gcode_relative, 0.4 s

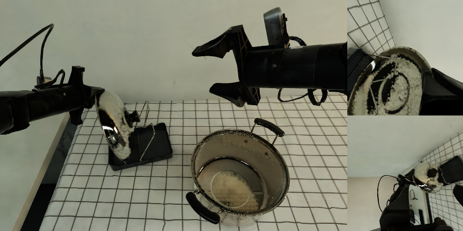R 349 -44 350, 54 76 -37, -9 -39 -92, 80. L 454 233 220, 78 -38 -49, 43 -24 87, 8. Camera 26 10 579, 68 4 -73, 0 -100 -5

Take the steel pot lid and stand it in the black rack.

T1 G91 G1 X0.0 Y0.0 Z0.0 A0.0 B0.0 C0.0 S79.9
T2 G91 G1 X1.1 Y2.3 Z-10.3 A-0.1 B0.3 C0.3 S0.0
